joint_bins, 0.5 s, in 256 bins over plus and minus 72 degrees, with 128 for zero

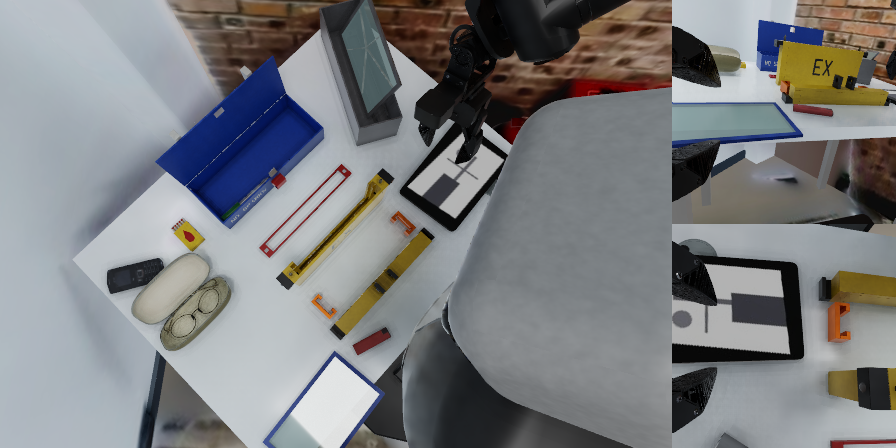R joints 73 -107 -38 -127 -30 33 44, 236 -270 53, -22 24 -94, 97 7 -21, 62. L joints 72 62 -37 -104 -50 23 69, -26 274 48, 83 -42 -38, -41 1 -91, 53. Camera 183 100 854, 13 -14 -98, -72 -69 0

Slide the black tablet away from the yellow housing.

128 128 128 128 128 128 128 174 111 111 123 157 119 119 145 147
